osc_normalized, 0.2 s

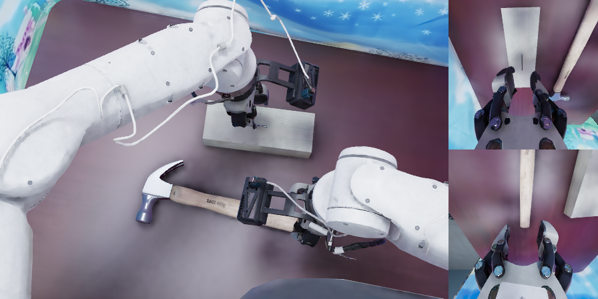R 343 -44 105, 1 21 -98, 100 -4 0, 59. L 508 66 109, 0 -24 -97, -100 -3 1, 29. Camera 169 54 1025, 28 5 -96, 17 -99 0

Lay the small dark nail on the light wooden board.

[0.002, -0.002, 0.000, 0.000, 0.000, 0.000, 0.00, -0.002, -0.003, 0.052, 0.000, 0.000, 0.000, 0.49]
